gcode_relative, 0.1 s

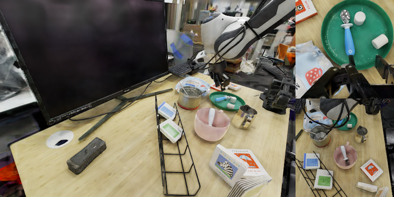R 539 -228 111, -25 -37 -90, -84 55 0, 40. Camera 372 522 439, 57 -63 -53, -73 -68 3

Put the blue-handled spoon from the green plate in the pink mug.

G91 G1 X-0.4 Y-3.8 Z-4.1 A-0.3 B0.2 C1.3 S39.8
